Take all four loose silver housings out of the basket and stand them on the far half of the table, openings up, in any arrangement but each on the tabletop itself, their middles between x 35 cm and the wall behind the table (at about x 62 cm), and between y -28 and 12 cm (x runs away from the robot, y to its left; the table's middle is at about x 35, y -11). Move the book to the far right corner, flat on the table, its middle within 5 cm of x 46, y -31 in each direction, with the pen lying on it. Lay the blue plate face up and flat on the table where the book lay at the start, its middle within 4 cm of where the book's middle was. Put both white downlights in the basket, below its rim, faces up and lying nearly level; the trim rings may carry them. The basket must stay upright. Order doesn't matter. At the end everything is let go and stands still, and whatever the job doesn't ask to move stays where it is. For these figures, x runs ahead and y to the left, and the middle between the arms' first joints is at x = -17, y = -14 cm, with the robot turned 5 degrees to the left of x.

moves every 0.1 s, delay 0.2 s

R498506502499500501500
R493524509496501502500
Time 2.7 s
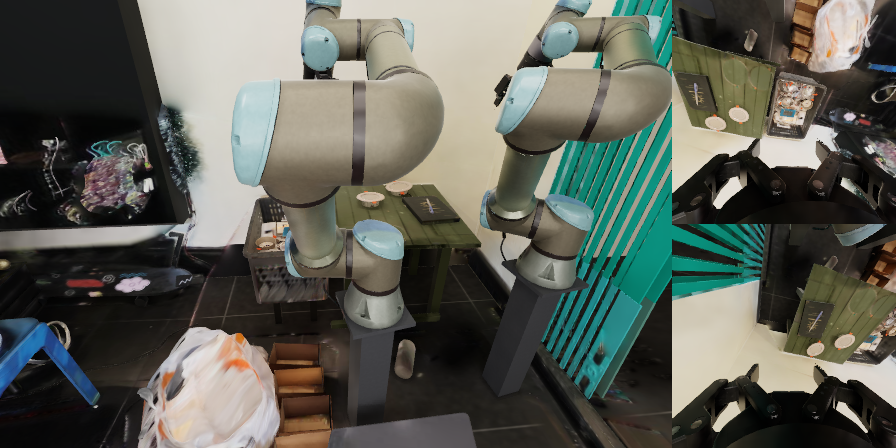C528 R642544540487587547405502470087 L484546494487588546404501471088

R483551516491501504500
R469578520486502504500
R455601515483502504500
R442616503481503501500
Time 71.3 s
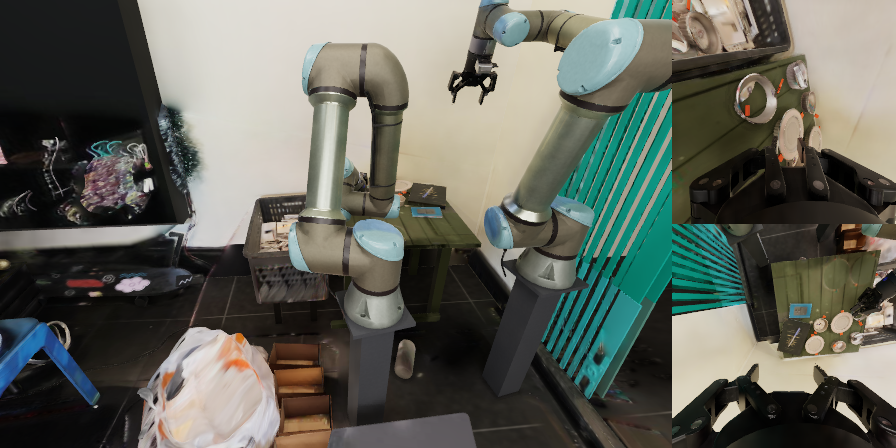C528 R615546554502595531400500507087 L530632550532562572526421556034

L505510508
L505510510
L504507509
L503504506
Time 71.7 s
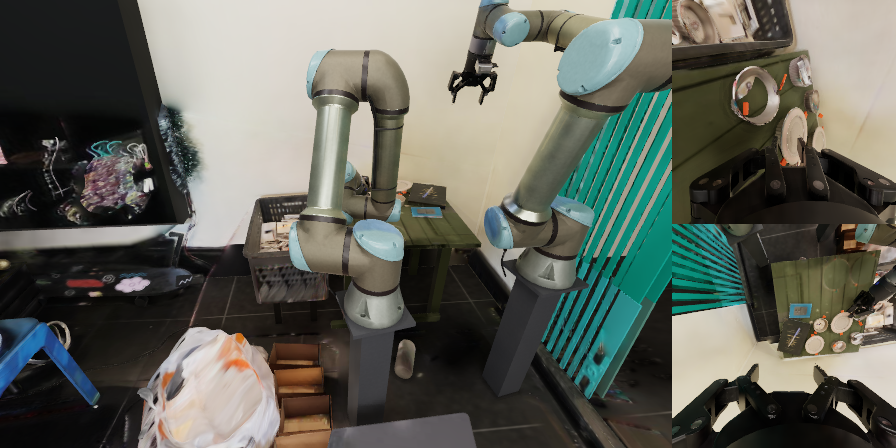C528 R615546554502595531400500507087 L532636553532562572526421556034

L502503503
L501503502500500500466
L501501501500500500466
L500499501500500499468
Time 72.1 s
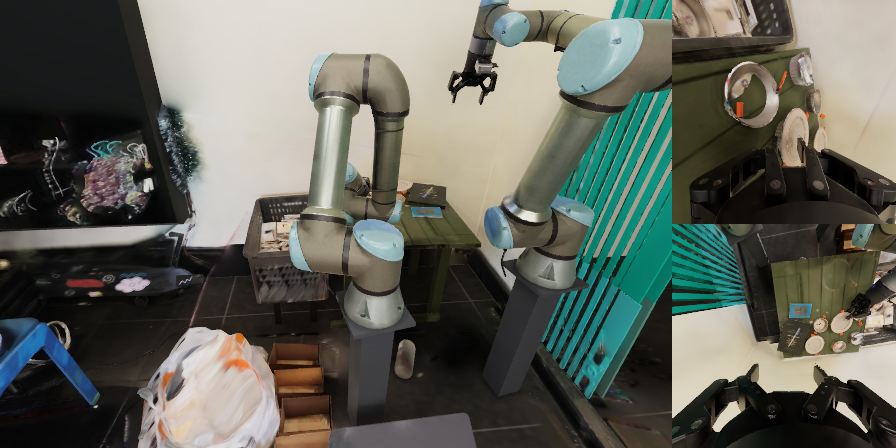C528 R615546554502595531400500507087 L533638554532562572526421556033

L500500501500500499483
L500500500500500500484
L500501500499500500485
L499501499499500500485
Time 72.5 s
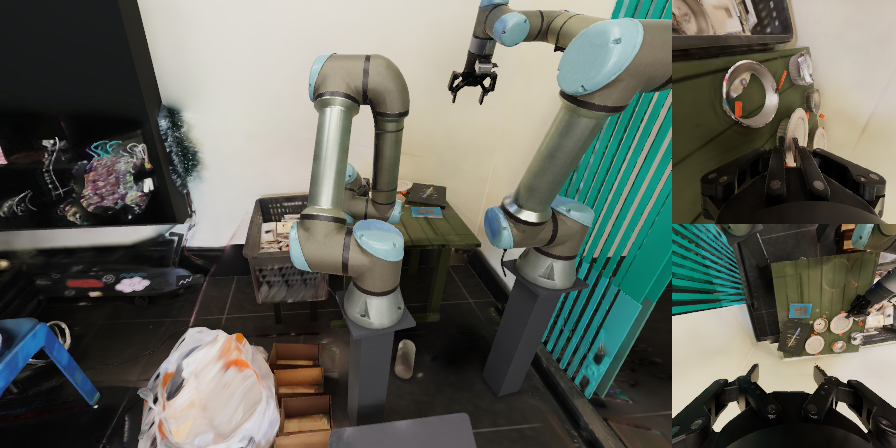C528 R615546554502595531400500507087 L533638554532561572525421556016

hold
hold
hold
hold
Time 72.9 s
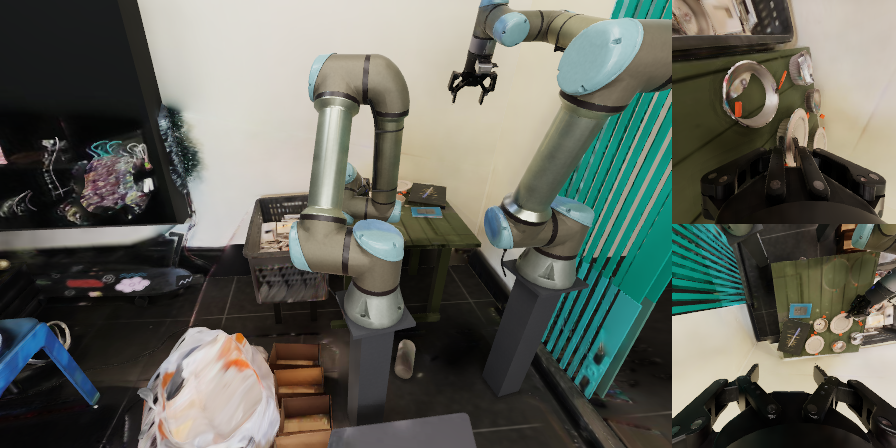C528 R615546554502595531400500507087 L533638554533562572525421556016

L501496502
L502490504
L503485506
L503484506
L502486506500500500487
L502486506500500500489
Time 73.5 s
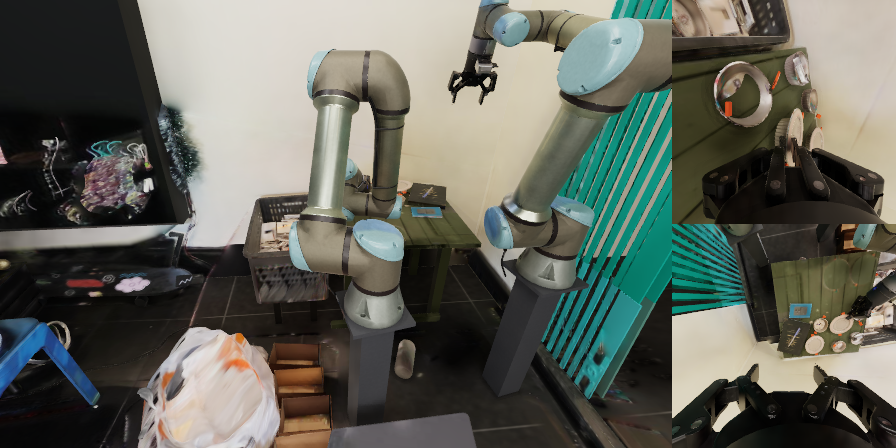C528 R615546554502595531400500507087 L534634556533562571525421557011

L503486506500500500491
L503484506501500500492
L503484506501500500493
L503486506501500500495
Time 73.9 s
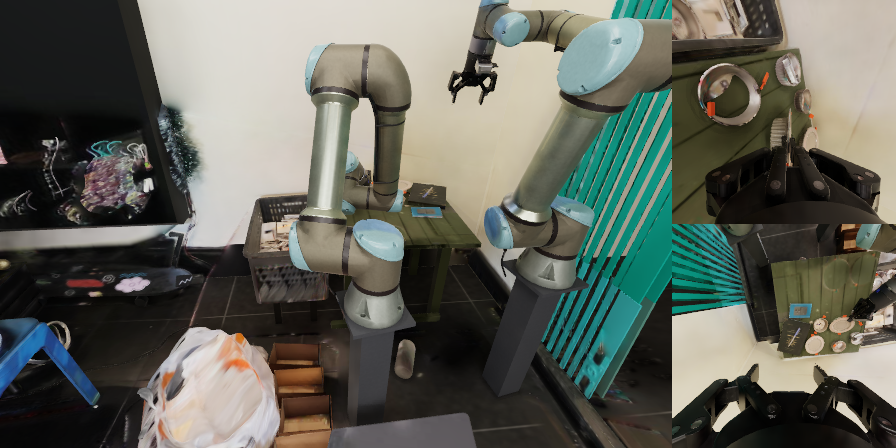C528 R615546554502595531400500507087 L535628558532562572525421556005

L502491504500500500495
L501496502500500500495
L500498500
L500498501
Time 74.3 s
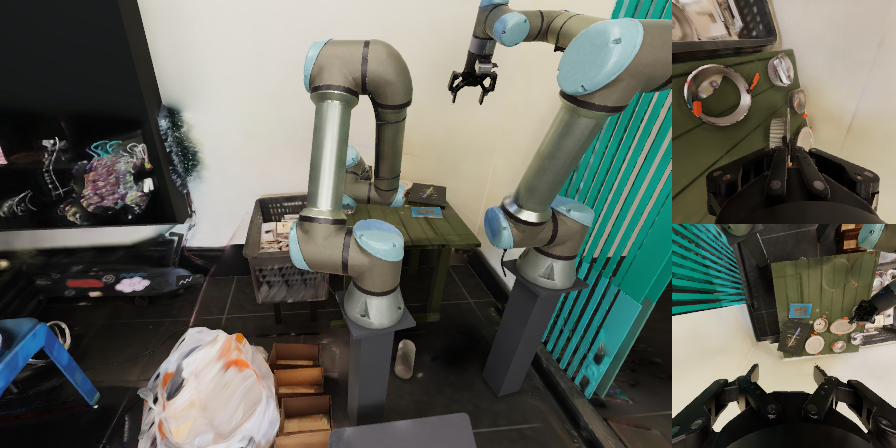C528 R615546554502595531400500507087 L535626559532562572526422557005

L500498501
L500498501
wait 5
L494497501
L477490503499500500495
L454480503499501501495
